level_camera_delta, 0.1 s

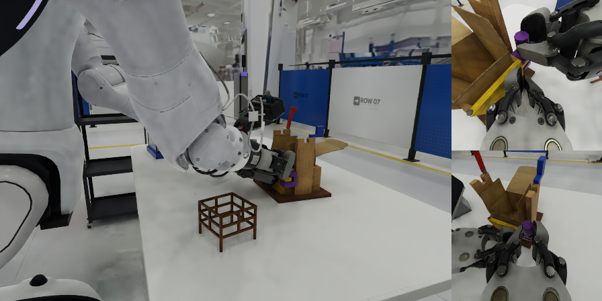R 130 181 610, 73 33 59, 61 4 -79, 18. L 106 225 638, 72 37 -58, -63 0 -78, 0. Camera 267, 0 24 97, 100 0 0

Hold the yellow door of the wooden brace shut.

R499504499500500501512 L500500500500500500501
